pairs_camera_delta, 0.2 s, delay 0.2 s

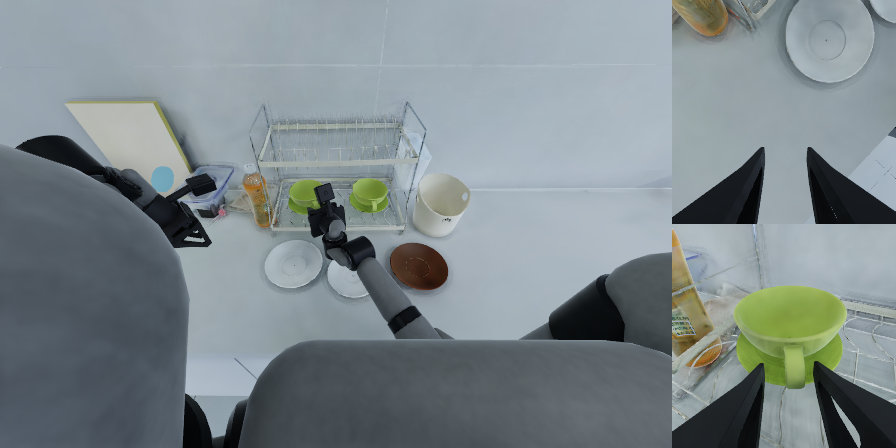R -61 -46 707, -46 -46 76, 88 -34 33, 38. L -292 31 518, 32 50 81, 67 48 -56, 34. Base. Camera 563, 0 -70 -72

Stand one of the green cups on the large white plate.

R: position x=+1 y=-6 z=+0 rotation rx=+0.6 ry=+0.2 rz=-0.1 grip=+2 | L: position x=+0 y=+0 z=+0 grip=+1 | base forward=+0 left=+0 turn_left=+0.0
